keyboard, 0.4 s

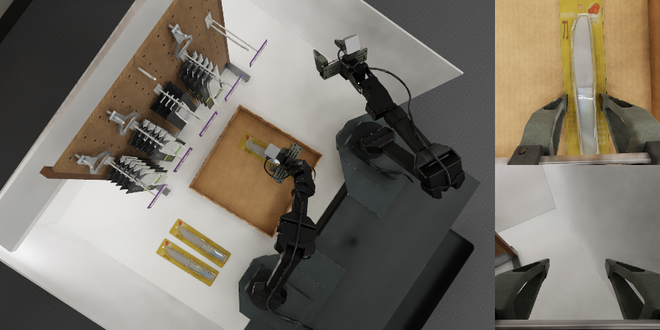R 249 1164 421, -41 56 72, 89 9 44, 68. L 107 1415 89, -36 91 20, 53 2 85, 42. Camera 1436, 0 100 5, 100 0 0

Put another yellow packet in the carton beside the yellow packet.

L> a18 r46 s12
